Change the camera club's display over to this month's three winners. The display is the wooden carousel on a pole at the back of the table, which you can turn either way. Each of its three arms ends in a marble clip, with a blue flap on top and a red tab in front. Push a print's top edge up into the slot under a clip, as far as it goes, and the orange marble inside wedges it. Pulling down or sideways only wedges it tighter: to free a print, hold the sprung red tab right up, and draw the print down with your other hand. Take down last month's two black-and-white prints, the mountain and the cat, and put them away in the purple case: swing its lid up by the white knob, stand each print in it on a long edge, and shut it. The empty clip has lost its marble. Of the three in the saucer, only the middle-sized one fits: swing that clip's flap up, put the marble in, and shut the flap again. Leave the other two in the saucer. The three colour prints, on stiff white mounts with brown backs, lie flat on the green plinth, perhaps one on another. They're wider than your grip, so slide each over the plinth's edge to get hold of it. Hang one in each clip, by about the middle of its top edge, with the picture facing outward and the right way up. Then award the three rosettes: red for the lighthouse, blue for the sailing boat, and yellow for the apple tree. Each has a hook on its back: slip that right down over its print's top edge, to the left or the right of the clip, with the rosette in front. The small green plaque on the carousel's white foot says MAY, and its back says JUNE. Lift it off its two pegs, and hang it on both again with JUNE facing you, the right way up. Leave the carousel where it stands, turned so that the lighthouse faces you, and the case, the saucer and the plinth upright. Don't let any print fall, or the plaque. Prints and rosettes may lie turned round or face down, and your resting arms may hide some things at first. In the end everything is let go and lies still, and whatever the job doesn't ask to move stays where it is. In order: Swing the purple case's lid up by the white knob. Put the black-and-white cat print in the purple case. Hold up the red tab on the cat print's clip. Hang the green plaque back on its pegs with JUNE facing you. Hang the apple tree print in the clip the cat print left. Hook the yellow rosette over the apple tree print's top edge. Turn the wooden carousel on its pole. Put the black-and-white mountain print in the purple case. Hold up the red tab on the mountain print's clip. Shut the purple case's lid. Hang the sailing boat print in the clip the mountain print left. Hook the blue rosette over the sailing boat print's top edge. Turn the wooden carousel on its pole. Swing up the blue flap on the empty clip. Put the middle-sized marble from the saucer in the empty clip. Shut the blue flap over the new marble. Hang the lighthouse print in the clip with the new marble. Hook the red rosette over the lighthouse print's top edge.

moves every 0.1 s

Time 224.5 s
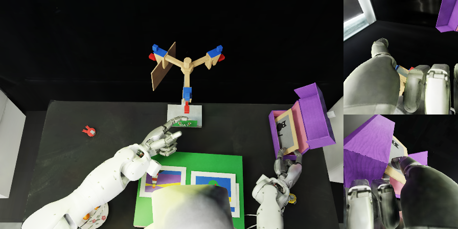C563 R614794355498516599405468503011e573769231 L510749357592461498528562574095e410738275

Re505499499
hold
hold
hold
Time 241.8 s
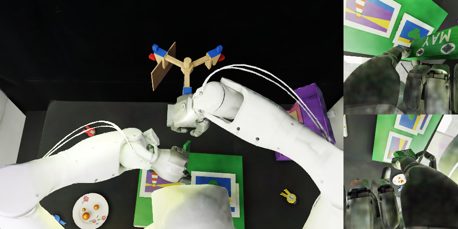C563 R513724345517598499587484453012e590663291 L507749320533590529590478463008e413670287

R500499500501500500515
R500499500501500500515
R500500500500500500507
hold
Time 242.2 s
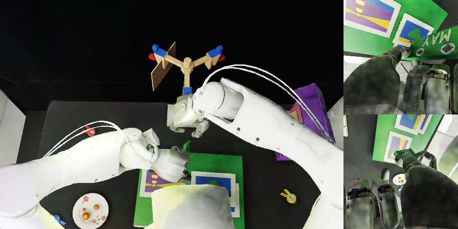C563 R513724345517598499587485452025e591664291 L507749320533590529590478463008e413670287

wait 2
R499513494e504508503
R498537482e514523507
R499539480e516527507
R500518490e507514503
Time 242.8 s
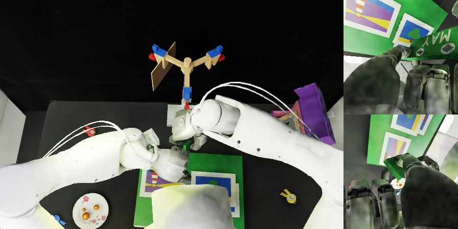C563 R512736339517598499587484453025e595670293 L507749320533590529590478463008e413670287

R500503499
hold
hold
hold
R501500500500501499473
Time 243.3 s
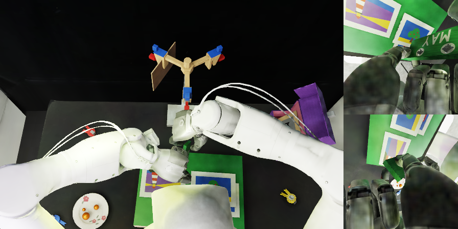C563 R512736338518598499586484452017e595671293 L507749320533590529590478463008e413670287

R502500499501502499473
R501500499501501500494
R501500500500500500494
R500500500499500500494
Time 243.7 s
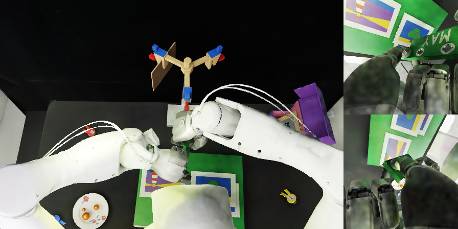C563 R512736338518598500586484451008e595670293 L507749320533590529590478462008e413670287

hold
hold
hold
L500500500500500500522
L500500500500500500522
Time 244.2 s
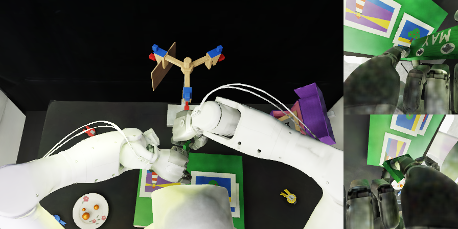C563 R512736338518598499586484451008e595671293 L507749320533590529590478462018e413670287

L500500500500500500515e505492500
Le505492500
hold
hold
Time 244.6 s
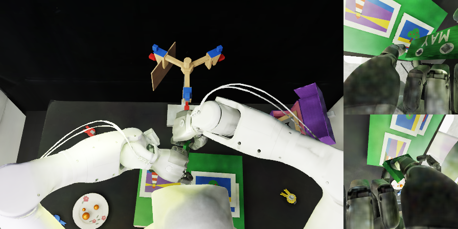C563 R512736338518598499586484451008e595671293 L507749320534590529590478462026e414668287

hold
hold
hold
hold
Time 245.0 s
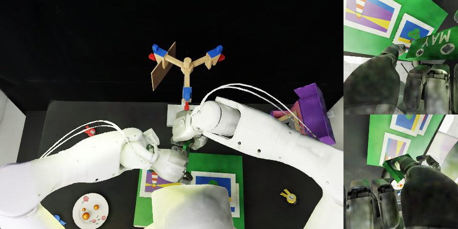C563 R512736338518598499586484451008e595671293 L507749320533590529590479463026e414668287

L495489493e489499490
L485471477e469503471
L484469474e467506467
L493485488e484504483
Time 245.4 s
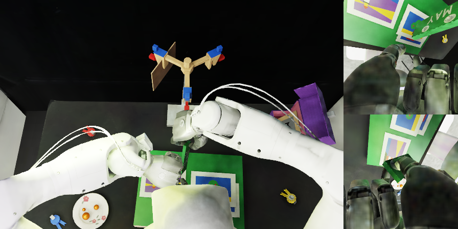C563 R512736338518598499586484451008e595671293 L503740312534590529590478462026e405669278

L498497499
hold
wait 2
L497499506497494496500e494507496
L488496524487478486500e481521487
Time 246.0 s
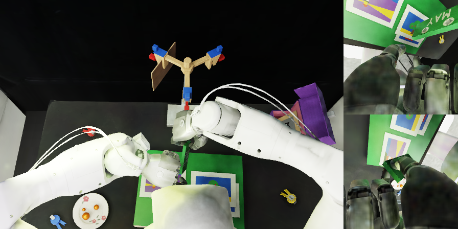C563 R512736338518598499586484451008e595671293 L501739315536589527592471472026e402673275

L472497543477461477500e471535476
L454504551473453475500e469542467
L446512546475457478500e474538466
L459512528484472485500e485525476
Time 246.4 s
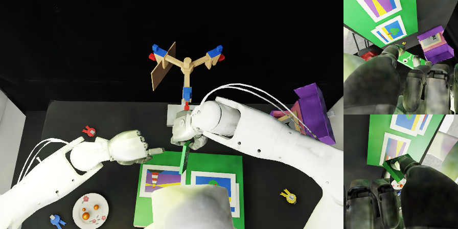C563 R512736338518598499586484451008e595671293 L483741334550583523573445541026e391687264

L483506510494489494500e495509490
L497501502
hold
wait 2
L500501506499498500500e502498504
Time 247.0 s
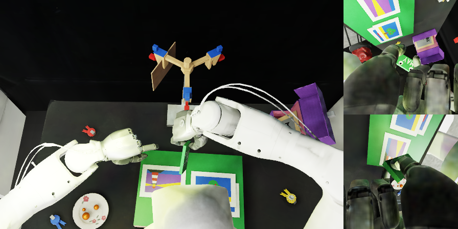C563 R512736338518598499586484451008e595671293 L481742336552582523568444547026e390689263

L499503523498493500500e506496514
L500505543496488499500e512495527
L505508559494483498500e519497538
L512511569494479496500e527503546
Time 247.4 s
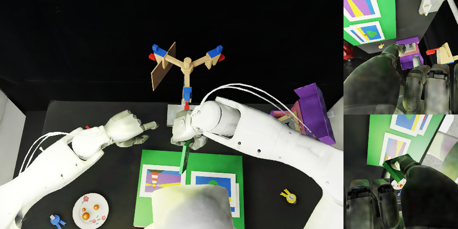C563 R512736338518598499586484451008e595671293 L482744358548583529553446565026e397688275

L522516573493478493500e534512551
L532521571491477490500e541523551
L539528563488476487500e545532546
L542535550486476486500e546538537
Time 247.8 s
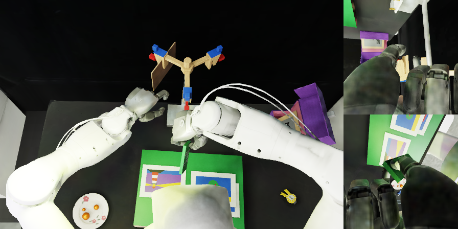C563 R512736338518598499586484451008e595671293 L493752385550580535521450584026e412696294

L540540536485477486500e544541527
L533540522485480488500e539537518
L525536511487486491500e530529510
L515522505492492494500e518518505
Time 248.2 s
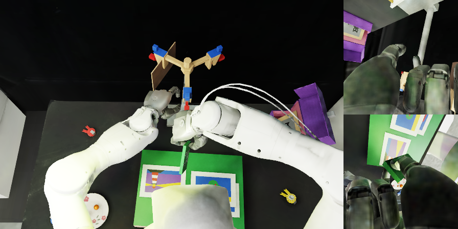C563 R512736338518598499586484451008e595671293 L507769397554577533485470594026e429712302

L506508501497497498500e507507501
hold
hold
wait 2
R499505503498502503494e502505501
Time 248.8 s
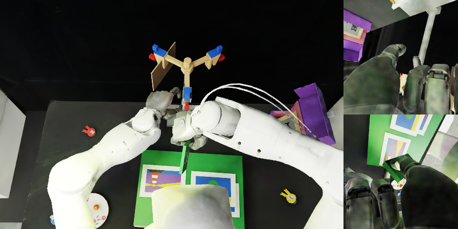C563 R512737339517599499586484451008e596672293 L508770397554577533483472594026e430713303

R497517511493509512494e506518504
R497532523487518521494e512534506
R503545535484527527494e514546506
R516557544483535528494e516552502
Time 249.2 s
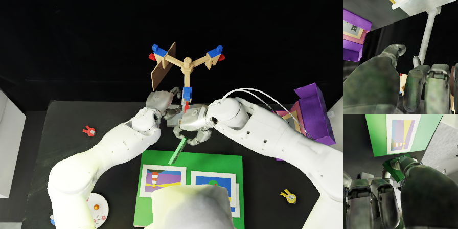C563 R512752351479596480568499427008e600686295 L508770397554577533483472594026e430713303

R532566547484540524494e516553497
R544570541487540517494e514548493
R546561530490533511494e511537491
R532539516494520506494e506522494
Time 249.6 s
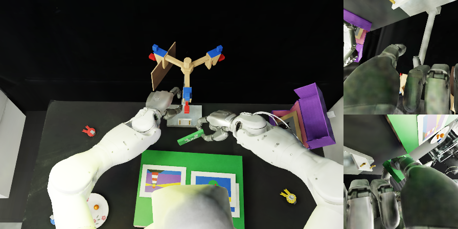C563 R529778366447583484523496403008e606704293 L508770397554577533483472594026e430713303

R513515505498508502494e502508497
R502502501
hold
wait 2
R497504505499503501494e496505502
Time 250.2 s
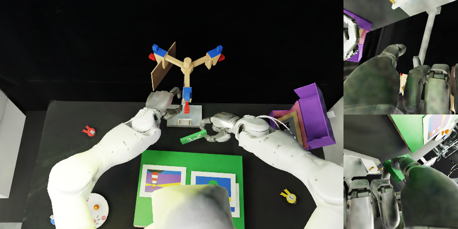C563 R531781367445583485518495402008e605707292 L508770397554577533483472594026e430713303

R490515515497509505494e488519505
R482528522495516509494e479534506
R481537522492520511494e475541504
R484538515491519510494e476539500
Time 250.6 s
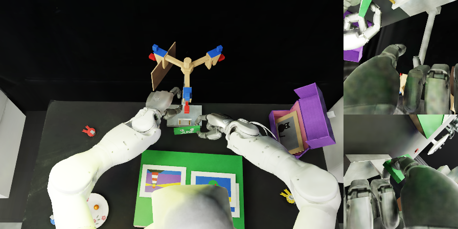C563 R525793376432573494495487401008e598719294 L508770397554577533483472594026e430713303

R491528507494513506494e484526498
R496511502497505503494e494510499
hold
hold
